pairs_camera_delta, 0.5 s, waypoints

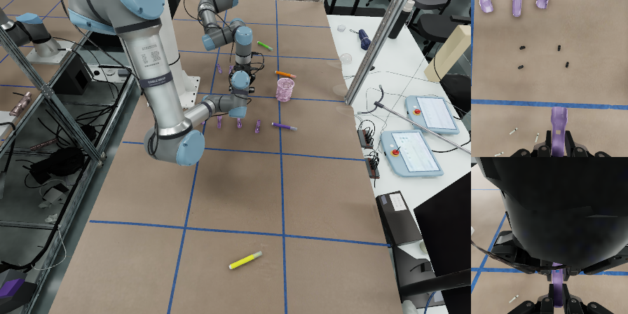R 35 -353 1357, 4 -10 99, 100 7 -3, 16. L 37 -377 1379, -1 56 83, 100 7 -4, 23. Camera 1005, 1 -56 -83

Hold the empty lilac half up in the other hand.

R: position x=+0 y=+0 z=+0 grip=-15 | L: position x=+2 y=-17 z=-15 rotation rx=+0.0 ry=+0.4 rz=+0.6 grip=+5
